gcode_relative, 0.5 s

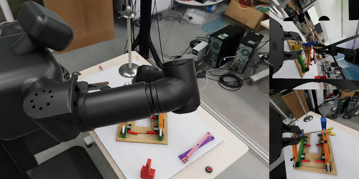R 401 23 153, 20 53 -82, -61 -59 -53, 18. L 324 142 113, 77 -62 -16, -63 -68 -38, 43. Camera -52 -630 977, 40 59 -70, 83 -56 0

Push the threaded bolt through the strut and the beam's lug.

T1 G91 G1 X0.0 Y0.0 Z0.0 A0.0 B0.0 C0.0 S0.0
T2 G91 G1 X33.7 Y-21.8 Z-8.0 A-2.7 B5.4 C5.0 S44.3
